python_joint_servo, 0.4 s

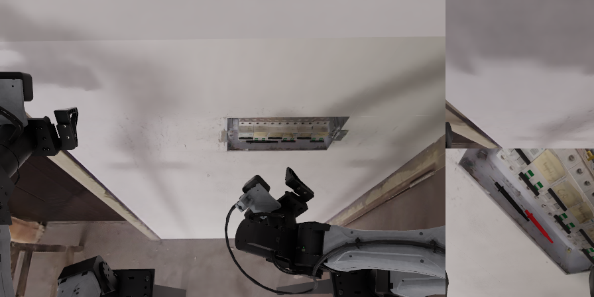R joints 76 85 37 -16 59 12, 207 -76 96, 89 1 -45, 35 -66 67, 98. L joints 18 52 66 -48 15 11, 278 355 309, 84 0 -54, 0 -100 -1, 98. Camera -23 42 790, 42 0 -91, -2 -100 -1
right.servo_j([1.332, 1.485, 0.652, -0.284, 1.037, 0.206])
right.gripper.move(0.098)
left.servo_j([0.320, 0.911, 1.148, -0.829, 0.265, 0.186])
left.gripper.move(0.098)

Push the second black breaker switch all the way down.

finish()
